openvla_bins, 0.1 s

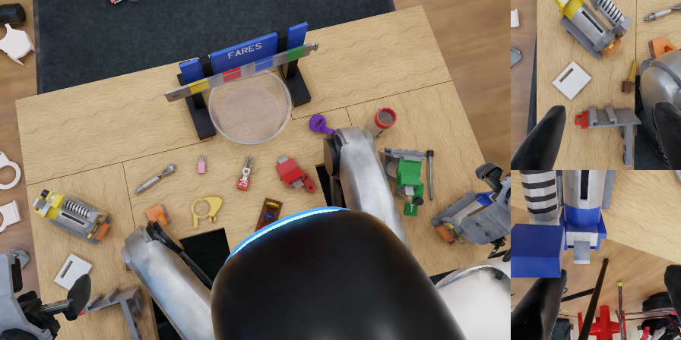R 423 24 670, 28 -15 95, -69 -72 8, 71. L -291 178 572, -6 -30 95, 97 -25 -1, 71. Camera 942, 0 -22 -97

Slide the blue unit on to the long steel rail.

122 135 131 124 125 131 212 128 128 128 128 128 128 211
